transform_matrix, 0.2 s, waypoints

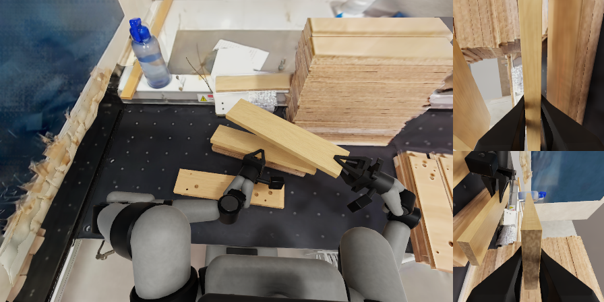R 320 -224 215, 54 84 0, 4 -2 100, 18. L 392 -26 110, 87 -42 -25, -24 8 -97, 18. Camera 43 61 738, 49 4 -87, 5 -100 -2
right matrix: -0.842 0.036 0.538 0.320 0.538 -0.022 0.843 -0.224 0.043 0.999 -0.001 0.215; gripper: 0.018
left matrix: -0.429 -0.241 0.871 0.392 -0.903 0.082 -0.422 -0.026 0.030 -0.967 -0.252 0.110; gripper: 0.018

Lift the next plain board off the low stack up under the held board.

right matrix: -0.842 0.036 0.538 0.320 0.537 -0.023 0.843 -0.224 0.043 0.999 0.000 0.215; gripper: 0.000
left matrix: -0.446 -0.134 0.885 0.383 -0.895 0.046 -0.444 -0.025 0.018 -0.990 -0.140 0.150; gripper: 0.000
